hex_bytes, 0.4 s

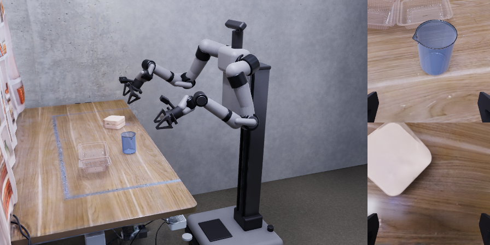R -330 640 2166, -59 81 -1, -40 -28 87, 89. L -128 648 1754, -87 47 -16, -17 0 98, 89. Base. Camera 791, 0 34 94, 100 0 0

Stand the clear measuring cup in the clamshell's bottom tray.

80080080080080080002580080080080080080002C8F97C2800
